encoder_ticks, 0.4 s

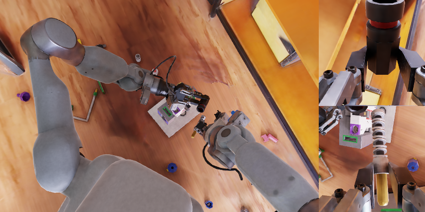R joints 96 73 -126 137 -152 -10 16, 293 -60 471, 13 28 -95, -23 -92 -31, 18. L joints -32 -49 118 -101 -1 -28 -41, 415 -39 412, 21 -97 -13, -51 1 -86, 31. Camera 122 3 1427, 19 10 -98, 46 -89 0
3141,2881,609,3602,314,1939,2227,18,1688,1489,3389,900,2041,1733,1587,31

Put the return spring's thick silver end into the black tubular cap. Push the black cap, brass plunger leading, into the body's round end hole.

3141,2868,637,3584,318,1918,2250,0,1688,1489,3389,900,2041,1733,1587,0
